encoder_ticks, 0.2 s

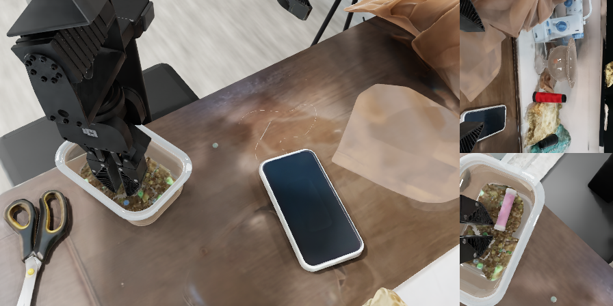R joints -108 -28 136 -141 -38 52 21, 244 -106 21, -1 0 -100, 74 68 0, 15. L joints 73 11 7 -148 9 -2 -4, 256 222 148, 94 -16 -30, -16 -99 1, 108. Camera 589 -174 550, -49 31 -82, 54 84 0
822,1733,3598,446,1611,2641,2292,15,2880,2168,2126,368,2145,2025,1997,108

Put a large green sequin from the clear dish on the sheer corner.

821,1732,3598,445,1611,2641,2292,13,2880,2168,2126,368,2145,2025,1997,108
